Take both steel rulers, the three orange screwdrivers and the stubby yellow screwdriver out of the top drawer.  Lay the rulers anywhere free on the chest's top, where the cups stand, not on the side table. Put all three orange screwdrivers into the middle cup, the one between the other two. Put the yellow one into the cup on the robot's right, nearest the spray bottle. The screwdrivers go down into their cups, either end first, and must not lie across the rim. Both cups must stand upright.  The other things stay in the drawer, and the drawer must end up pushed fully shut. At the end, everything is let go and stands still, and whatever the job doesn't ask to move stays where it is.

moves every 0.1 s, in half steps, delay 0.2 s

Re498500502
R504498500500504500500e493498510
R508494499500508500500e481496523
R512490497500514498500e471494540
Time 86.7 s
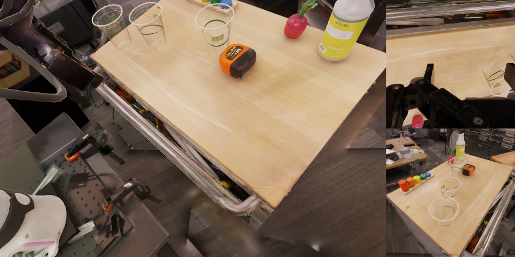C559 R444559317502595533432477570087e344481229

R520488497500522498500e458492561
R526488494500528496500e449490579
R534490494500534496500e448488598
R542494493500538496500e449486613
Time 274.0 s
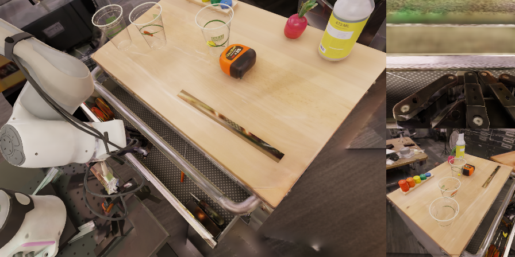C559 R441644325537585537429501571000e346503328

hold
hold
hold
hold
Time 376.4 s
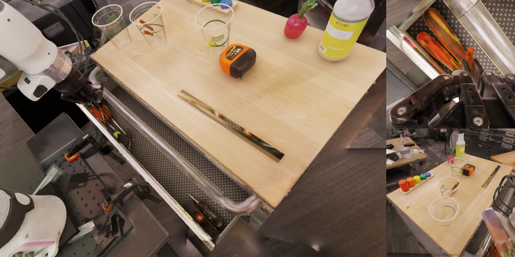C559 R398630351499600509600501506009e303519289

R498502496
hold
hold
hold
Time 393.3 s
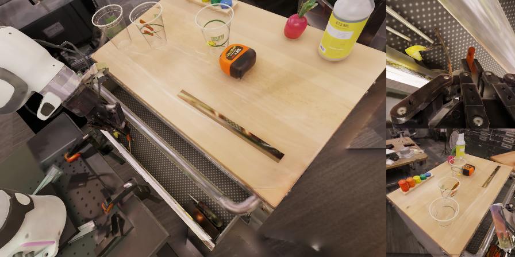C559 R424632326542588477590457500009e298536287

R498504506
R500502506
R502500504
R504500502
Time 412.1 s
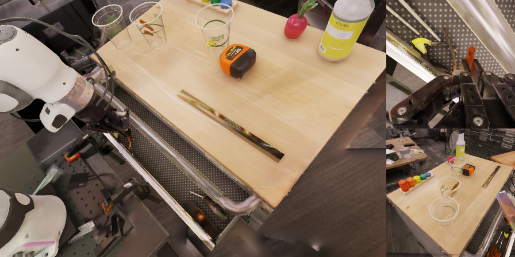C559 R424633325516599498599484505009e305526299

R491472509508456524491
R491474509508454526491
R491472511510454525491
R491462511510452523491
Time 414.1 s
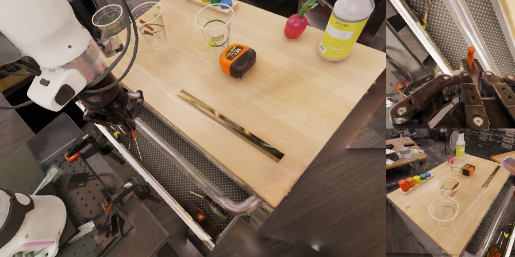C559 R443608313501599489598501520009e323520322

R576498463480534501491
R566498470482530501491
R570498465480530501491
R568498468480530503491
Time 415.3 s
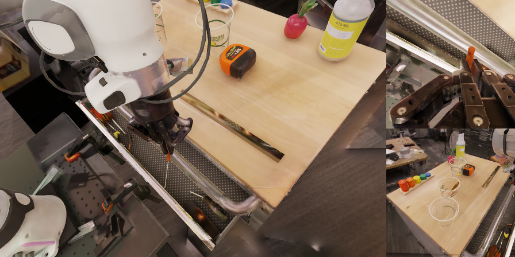C559 R463611299494596472599501483009e350527341

R527492490490510503491
R527492490490510503491
R525492490490510503491
R520492495492506503491
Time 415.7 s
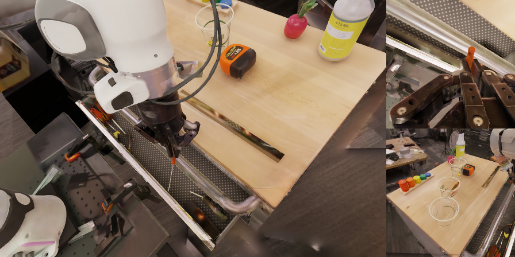C559 R466611297493595470598500478009e354528342

R516492497494504504491e523510509
R512490499494502504491e518508507
R510490501494502504491
R508490503
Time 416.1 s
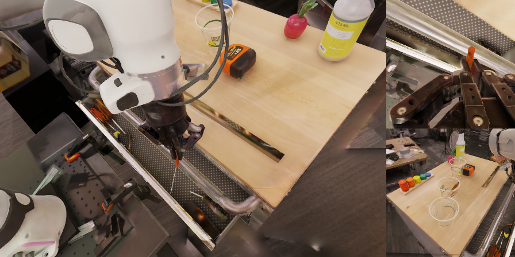C559 R468611296492595469597500476009e357529343

R508490503
R508492503
R508492501
R506494500
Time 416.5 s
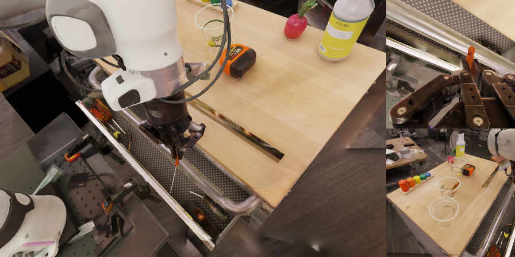C559 R468611297491594467597501475009e358529344

R502494498
R500496498
R498496500
hold
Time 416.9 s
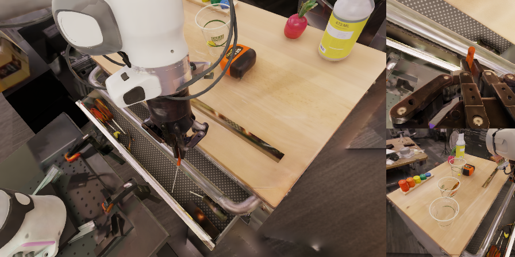C559 R469610296490594466597501474009e359530344

hold
hold
hold
R496500502
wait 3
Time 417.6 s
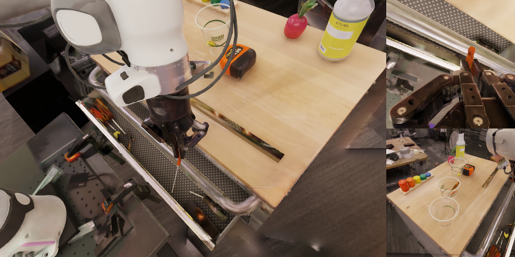C559 R469610296490594466597501474009e359530344

hold
hold
R498500496
hold
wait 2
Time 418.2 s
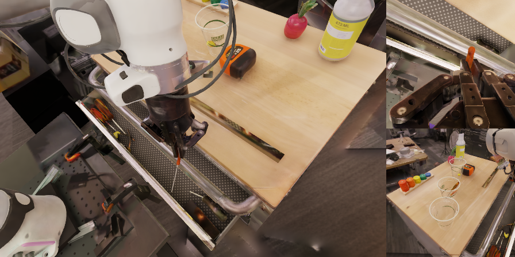C559 R469610296490594466597501475009e359530344

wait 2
R477498518508486501491
R452496535514472503491
R450496535516472503491
R435496546522466503491
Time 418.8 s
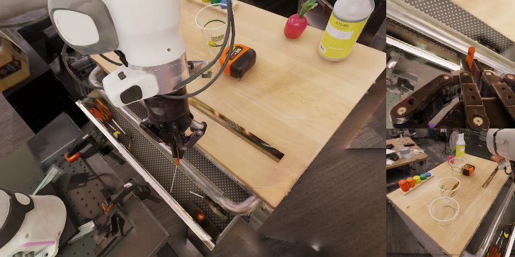C559 R467609297491594467598502479009e355530343

R429498553526462504491
R445500542522468505491
R441500544524466504491
R437500548526462504491
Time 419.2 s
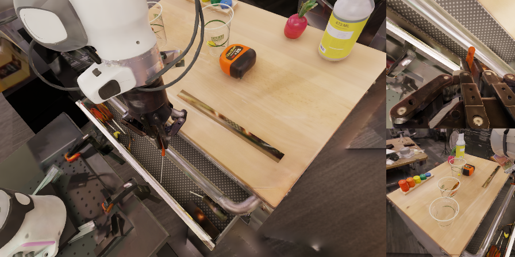C559 R459608303494596471600504493009e345528339

R452502539524468504491
R445500544524466504491
R439500548526462504491
R453500541522468503491
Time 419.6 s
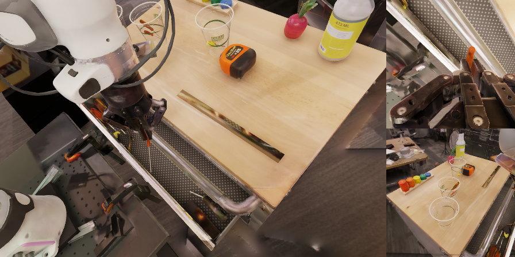C559 R450607308495598479599507510009e334524332

R443502544524466504491
R435504546526460504491
R452506537522468505491
R444512536524466504491
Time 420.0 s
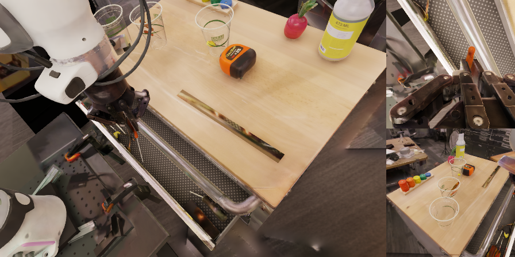C559 R441607314496599487596508528009e325520324

R440516538526462504491e458476437
R432524540528456504491e453476429
R424526541530452504491
R430540535526460504491
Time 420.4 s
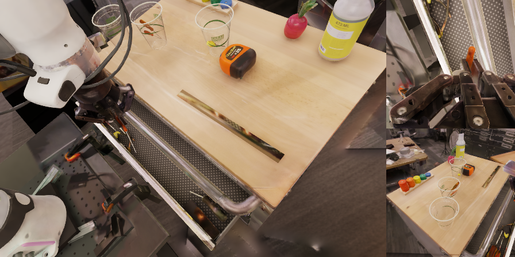C559 R432608320494600496589507545009e318518315

R442554530524470502491
R471570520516496501491
R497576512508516499491
R510562507504520498491
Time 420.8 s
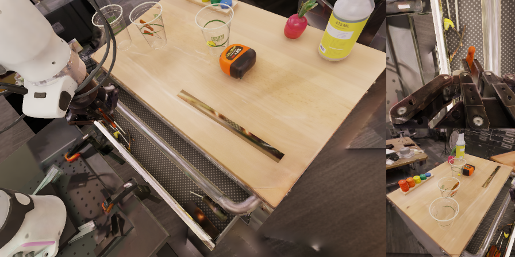C559 R421613325491599507579503561009e312517306

R518552507502534498491
R525546508502546498491
R525540508502554498491
R525534508502558500491
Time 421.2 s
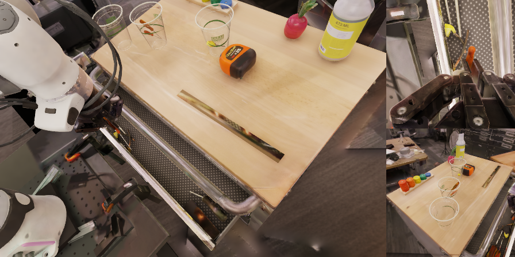C559 R421621325492599510584501554009e312517306

R520530507502550500491
R514528505502538498491
R510524505502526498491
R506524504502514498491
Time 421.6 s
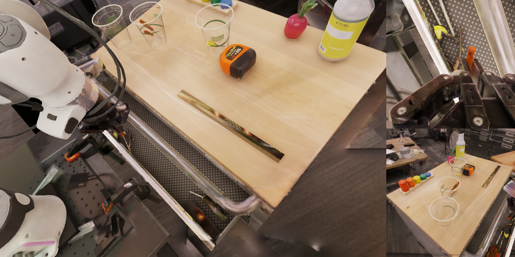C559 R422625324495599512595501532009e313517309

R502522500502506498491
R500522498502498498491
R498520498502492498491
R500516500502492498491
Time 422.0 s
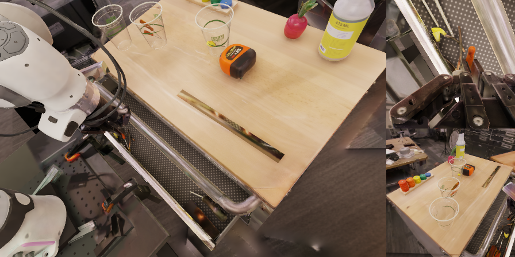C559 R422627324495599512596501529009e313518309

R502512502
R504510502
R504510502
R504510502
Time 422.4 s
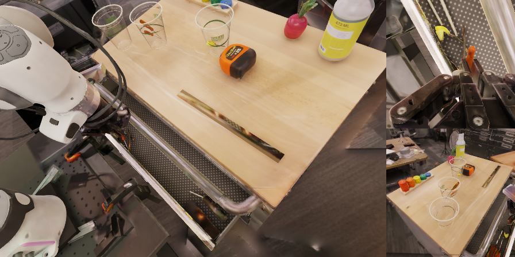C559 R421628324495599511595502532009e313518309

R506510502
R504508502
R504506502
R504504502
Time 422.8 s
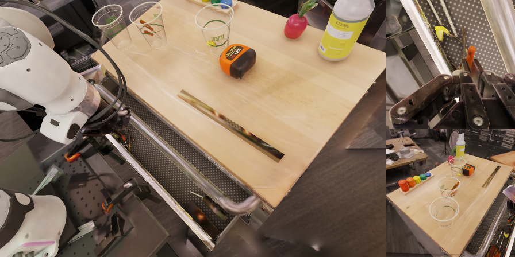C559 R421629324496599511595501532009e313517309

R504502502
hold
hold
R502498504
